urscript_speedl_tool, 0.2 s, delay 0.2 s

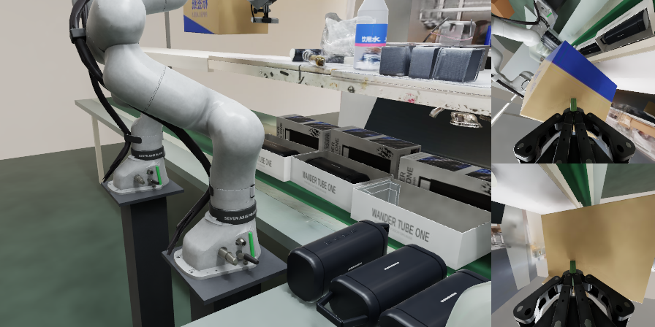R 21 -120 1401, -27 15 95, -96 1 -27, 0. L -178 -129 1641, 67 51 -54, 33 45 83, 0. Camera 542, 0 31 95, 100 0 0

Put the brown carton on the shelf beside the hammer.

speedl(in_tool([-0.004, -0.092, 0.084, 0.17, 0.02, 0.02]), a=5) # right
rq_move(254) # right
speedl(in_tool([-0.059, 0.112, -0.018, -0.03, -0.09, -0.05]), a=5) # left
rq_move(255) # left
